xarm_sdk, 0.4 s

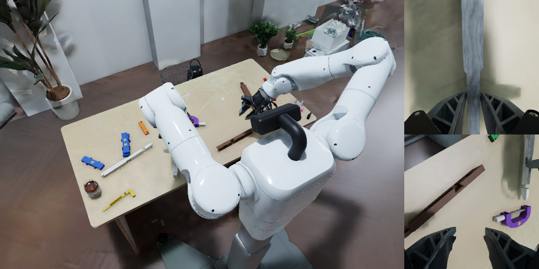R 413 -181 160, 23 44 -87, 43 76 50, 33. L 461 136 33, -1 1 -100, 44 90 0, 14. Camera -277 364 1099, 56 -27 -78, -43 -90 0
right.set_servo_cartesian([413.1, -181.2, 159.9, 150.2, -0.8, 151.1])
right.set_gripper_position(352)
left.set_servo_cartesian([461.4, 136.1, 32.9, 179.9, -0.7, 153.7])
left.set_gripper_position(149)

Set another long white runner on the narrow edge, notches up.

right.set_servo_cartesian([413.0, -181.2, 159.8, 150.2, -0.8, 151.0])
right.set_gripper_position(363)
left.set_servo_cartesian([461.1, 136.4, 21.9, 180.0, -0.7, 153.7])
left.set_gripper_position(0)
